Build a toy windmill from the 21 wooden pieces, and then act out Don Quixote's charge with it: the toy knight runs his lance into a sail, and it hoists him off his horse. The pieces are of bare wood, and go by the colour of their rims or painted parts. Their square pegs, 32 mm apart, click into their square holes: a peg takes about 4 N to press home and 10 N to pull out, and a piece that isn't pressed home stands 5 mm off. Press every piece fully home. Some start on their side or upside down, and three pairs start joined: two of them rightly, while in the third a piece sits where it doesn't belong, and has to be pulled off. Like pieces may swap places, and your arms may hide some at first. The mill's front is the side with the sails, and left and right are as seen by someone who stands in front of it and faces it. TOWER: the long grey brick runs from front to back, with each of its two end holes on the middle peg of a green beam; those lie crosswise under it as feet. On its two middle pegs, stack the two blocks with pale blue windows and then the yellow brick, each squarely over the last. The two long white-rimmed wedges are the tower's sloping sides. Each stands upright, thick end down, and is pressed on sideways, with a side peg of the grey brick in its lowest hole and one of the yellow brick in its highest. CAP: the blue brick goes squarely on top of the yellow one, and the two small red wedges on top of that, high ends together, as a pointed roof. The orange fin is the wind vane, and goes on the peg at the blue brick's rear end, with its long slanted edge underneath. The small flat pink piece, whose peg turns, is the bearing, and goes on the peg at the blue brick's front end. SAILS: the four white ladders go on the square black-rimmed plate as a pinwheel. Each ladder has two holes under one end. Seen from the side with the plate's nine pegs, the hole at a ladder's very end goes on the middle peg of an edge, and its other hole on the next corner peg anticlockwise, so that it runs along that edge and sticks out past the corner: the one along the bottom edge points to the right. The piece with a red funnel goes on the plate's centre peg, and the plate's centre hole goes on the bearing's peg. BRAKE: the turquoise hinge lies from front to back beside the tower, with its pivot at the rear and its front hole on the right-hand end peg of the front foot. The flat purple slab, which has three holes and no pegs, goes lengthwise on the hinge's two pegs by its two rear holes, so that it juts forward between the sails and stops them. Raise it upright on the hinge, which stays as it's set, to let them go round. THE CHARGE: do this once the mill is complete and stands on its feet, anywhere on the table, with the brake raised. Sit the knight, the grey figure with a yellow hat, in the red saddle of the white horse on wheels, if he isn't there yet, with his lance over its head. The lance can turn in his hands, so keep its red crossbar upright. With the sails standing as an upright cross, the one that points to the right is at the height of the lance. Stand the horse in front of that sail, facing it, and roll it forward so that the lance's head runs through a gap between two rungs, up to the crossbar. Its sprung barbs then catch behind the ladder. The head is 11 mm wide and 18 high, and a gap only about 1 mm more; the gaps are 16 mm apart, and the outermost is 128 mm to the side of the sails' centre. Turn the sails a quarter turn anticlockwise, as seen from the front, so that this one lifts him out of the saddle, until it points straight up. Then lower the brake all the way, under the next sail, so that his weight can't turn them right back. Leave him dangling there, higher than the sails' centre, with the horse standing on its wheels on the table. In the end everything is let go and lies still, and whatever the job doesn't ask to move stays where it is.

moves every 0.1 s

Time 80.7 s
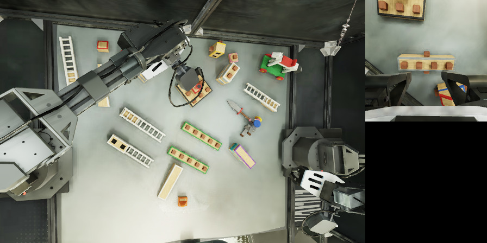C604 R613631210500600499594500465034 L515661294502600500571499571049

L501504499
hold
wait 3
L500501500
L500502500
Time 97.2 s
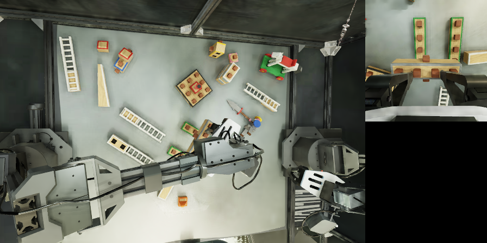C604 R613631210500600499594500465034 L549652232502600500551499586045

L508515461500498499490
L503518479500499501490
L501517491
L500513497
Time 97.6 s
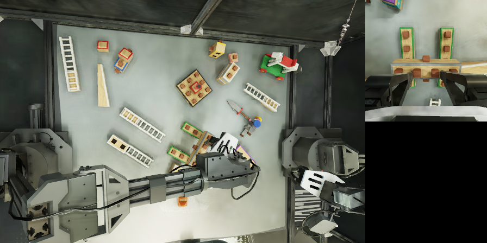C604 R613631210500600499594500465034 L550658225501600499550500586045

L500508498
L500504498
L501502498
L501500498
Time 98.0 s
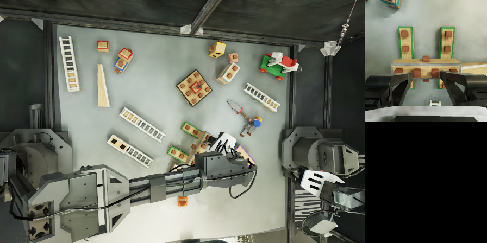C604 R613631210500600499594500465034 L550660225501600499550500587045

hold
L501500498
L501500498
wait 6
L501500500
L500501500
L500503500
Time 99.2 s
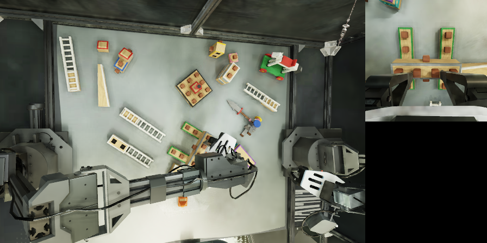C604 R613631210500600499594500465034 L550660225502600500550499587045

L500505500
L499507500
L498507500
L498506500
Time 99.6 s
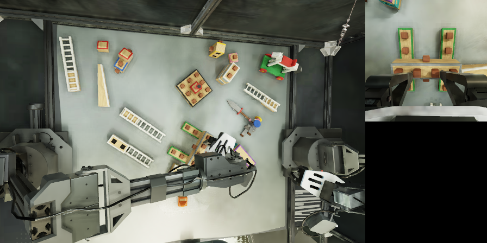C604 R613631210500600499594500465034 L550661225502600500550499587045

L498505500
L498504500
L498503500
L499502500
L498502500
L498502500
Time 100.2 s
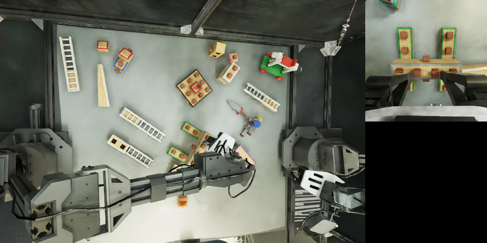C604 R613631210500600499594500465034 L550662225502600500550499587045

L499502500
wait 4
L500500500
L501499499
L501501499
L500502499
L500503499501500500490
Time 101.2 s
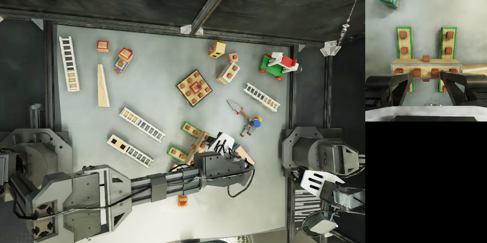C604 R613631210500600499594500465034 L550663225501600500550499587045

L499503499
L499504499500500501490
L499504499
L498505501500500502490
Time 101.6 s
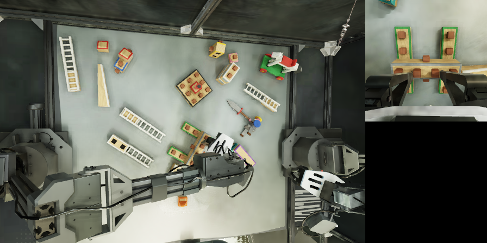C604 R613631210500600499594500465034 L550664224501600500550500587045

L498506501
L497508501
L497509501500499502490
L496511501500499503490
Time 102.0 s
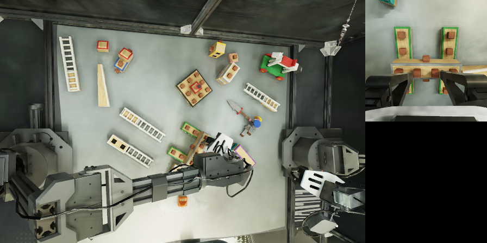C604 R613631210500600499594500465034 L550665224501600500550500587045

L495513501500500503490
L495514501500500504490
L494515502500500504490
L493515502500499504490
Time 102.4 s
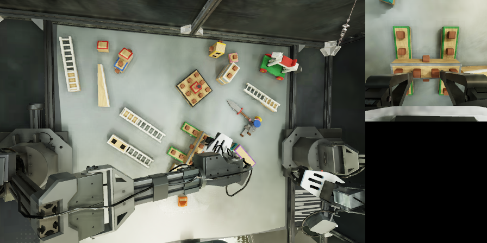C604 R613631210500600499594500465034 L550666224500600500550500587045

L492518502500500504490
L492519502500499504490
L500500500500500500490
L500500500
L499502500
L499503500
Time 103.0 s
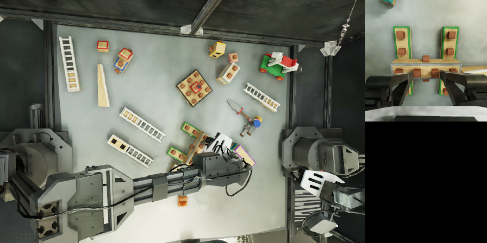C604 R613631210500600499594500465034 L550666224500600500550500587045

L499503500500500501514
L499502500500500501510
L499503500500500501508
hold
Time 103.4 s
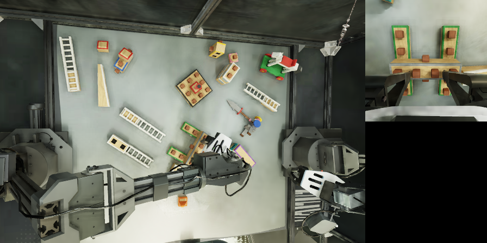C604 R613631210500600499594500465035 L549666224499600500550500587053

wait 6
R493497503500501500500 L500498500
R487494507 L500496500
R473487517501503501519 L500491500
R462482527501506501519 L501485500
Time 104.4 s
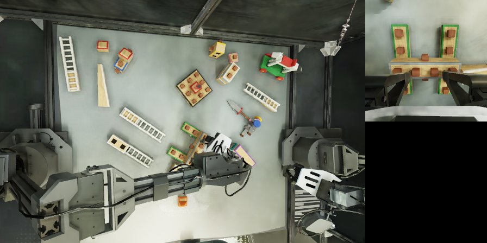C604 R608629213500600500593500464047 L549666224498600500550501587053

R452481541501508501511 L499476496
R447481551501508501500 L496468493500502498500
R449487561501508501500 L489455482500505497500
R453491566500508501500 L481445472500507496500
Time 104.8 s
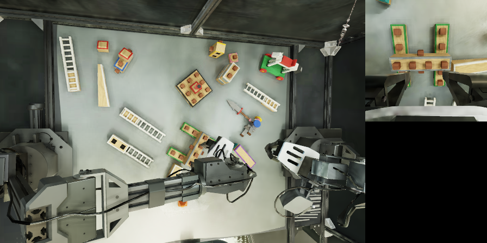C604 R592625227501600500590500457053 L547659222497600500551501586053

R460498571500508501500 L467443462499510497500
R466503574501508501500 L457443458499511497500
R474511575501507501500 L447447459499512498500
R480517576501507501500 L441451460499513498500
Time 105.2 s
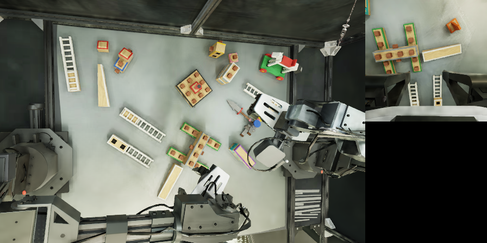C604 R578629255502600500586498448053 L532639207500600499563500578053

R487526574501507501500 L434460465499513499500
R492532572502506502500 L430465469499514499500
R498541564502505502500 L424475475499514499500
R502548556502504502500 L421482480498514499500
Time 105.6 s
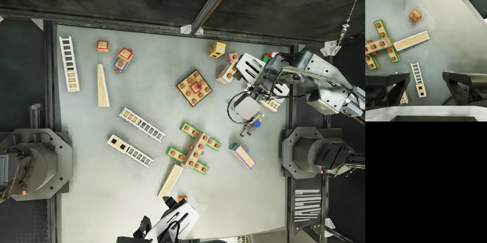C604 R576644279502600500582498443053 L507628195502600498575500566053

R505549542501503501500 L420493486498515499500
R508547530501503501500 L419502492499515500500
R508536516 L428512499500514500500
R507525508 L437518502499513500500
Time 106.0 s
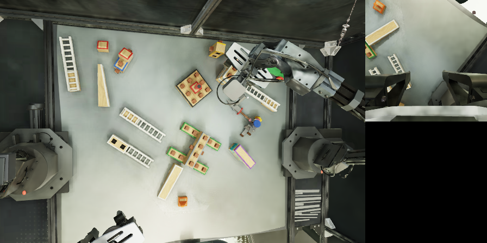C604 R577660288502600500580499440053 L481628192503600496586500551053

R505511503 L455519504500509500500
R503502502 L469516504500506501500
R503497502 L484511503501503501500
R503495502 L493507502
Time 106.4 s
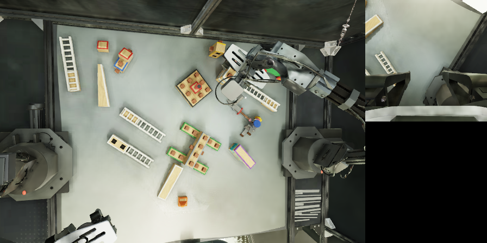C604 R578663288502600500580499440053 L471631193503600495589500545053

R503495502 L498505500
R503495502 L500505500
R503495501 L500505501
R501494502 L500504501
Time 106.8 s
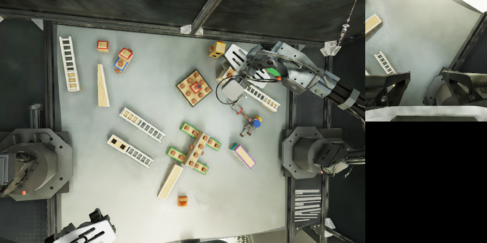C604 R579663288502600500580498440053 L470632193503600495589500545053

R500494501 L500502500
R499495501
R499497500
hold
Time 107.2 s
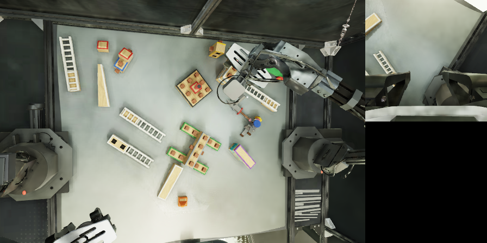C604 R579662289501600501580499440053 L470632193502600496589500545053

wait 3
R499502500
R499505500
R500510500
R500515500
R501521499
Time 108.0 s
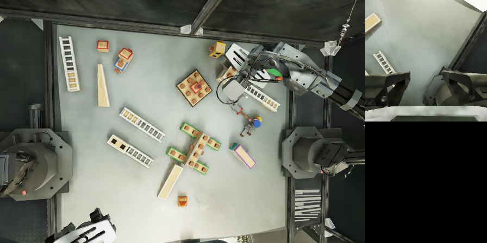C604 R578663289500600502580501440053 L470632193502600496589500545053

R501525499
R501526499
R501525499
R502521499
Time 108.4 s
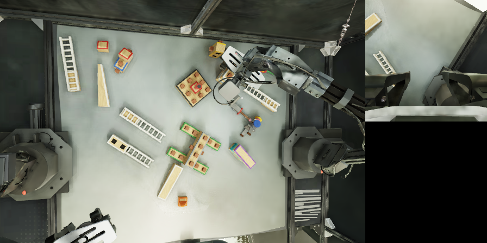C604 R578669289500600502580501440053 L470632193502600496589500545053

R502519499
R502516499
R502513499
R502510499
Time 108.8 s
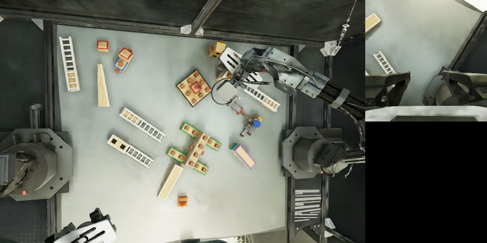C604 R578672289500600502580501440053 L470632193502600496589500545053

R502509498
R502509499
R502509499
R502506499
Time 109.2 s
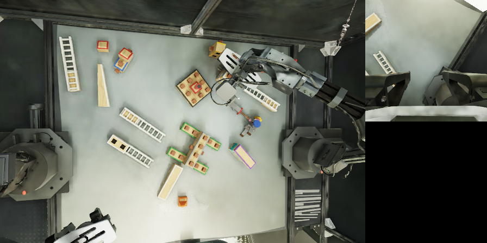C604 R578674289501600501580500440053 L470632193502600496589500545053

R502503499
hold
hold
hold
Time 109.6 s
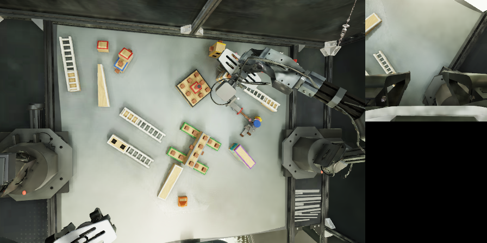C604 R578674289501600501580500440053 L470632193502600496589500545053

hold
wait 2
R500500500500500500460
R500500500500500500460
R499500500500500500460
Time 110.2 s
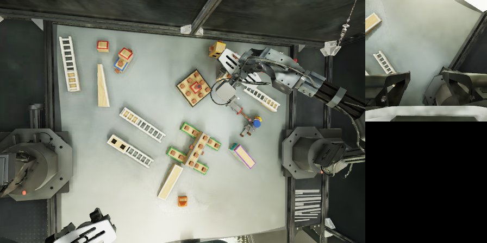C604 R578674289501600501580500440031 L470632193502600496589500545053

R499500500500500500470
R500500500500500500470
R499500500500500500470
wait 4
R499499500
R500498501
R499493500
R498488500
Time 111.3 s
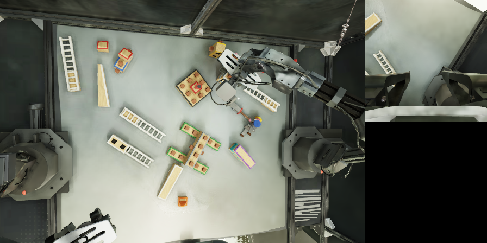C604 R579674288502600500580498440031 L470632193502600496589500545053

R492477495
R486466491
R476454479502498502490
R467446468503497503490
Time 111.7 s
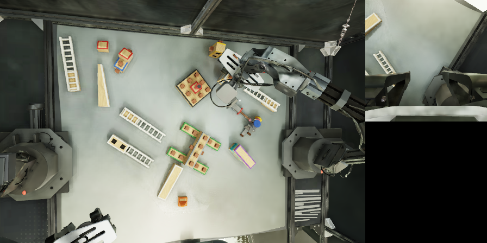C604 R575666284504600499580497440031 L470632193502600496589500545053

R460448452502496503490
R458452443502495503490
R459461435502495503490
R461468431502495504490
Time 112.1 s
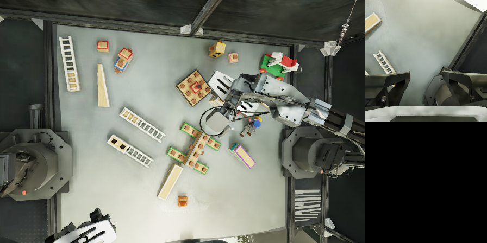C604 R562654265503600500582498443031 L470632193502600496589500545053

R466476426501495504490
R469481424501495504490
R475487425501495504490
R480491427501495503490
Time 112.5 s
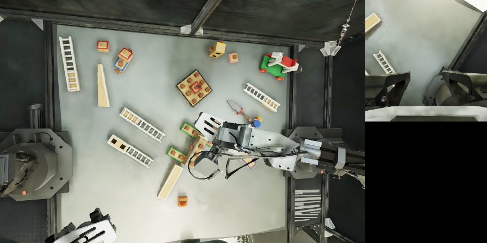C604 R553652239502600501585499447031 L470632193502600496589500545053

R486498440501496503490
R491504454501497502490
R496510473
R500514486
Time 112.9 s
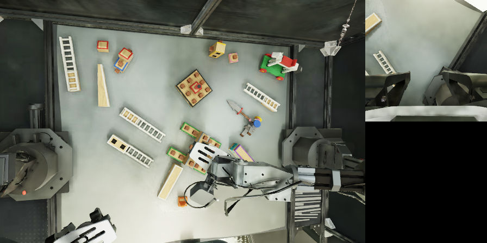C604 R550653224500600502587501450031 L470632193502600496589500545053

R502512495500500499490
R502508497
R501504498
R501502497
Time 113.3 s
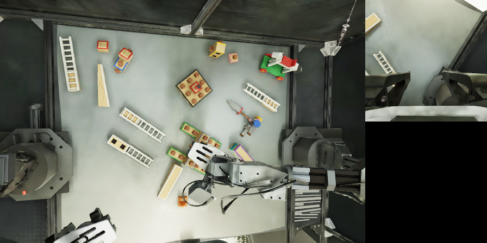C604 R550656224501600502587500450031 L470632193502600496589500545053

R501501498
R501500497
R501499497
R501499497
hold
R500499498
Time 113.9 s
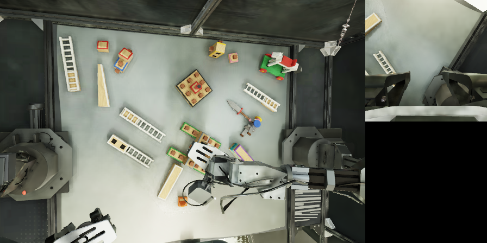C604 R551657224501600502587500450031 L470632193502600496589500545053

R500498498
R500498499
hold
R499497500
R499498500
R499498500
R500498500
R499498500
R500498501
R499498501
R499498500
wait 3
R500501501
R500503500
R499504501
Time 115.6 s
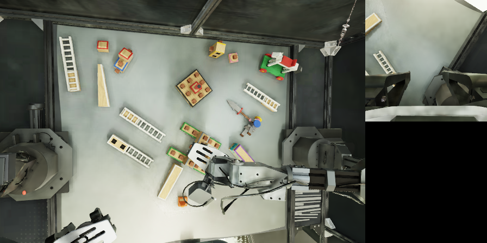C604 R550657223501600502587500450031 L470632193502600496589500545053

R499506500
R500507500
R501508500
R502509500
